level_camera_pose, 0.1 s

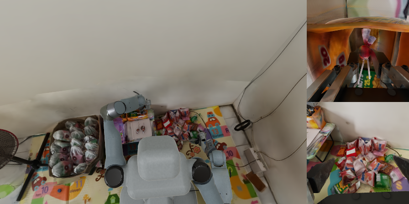R 298 1249 413, -32 57 76, 92 0 39, 101. L -122 1402 663, 0 99 13, 17 13 -98, 21. Camera 1635, -1 88 48, 100 1 0
R575812353468557576592500539101 L470850416500599513517513402021

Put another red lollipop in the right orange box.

L469852416500599513517513402000
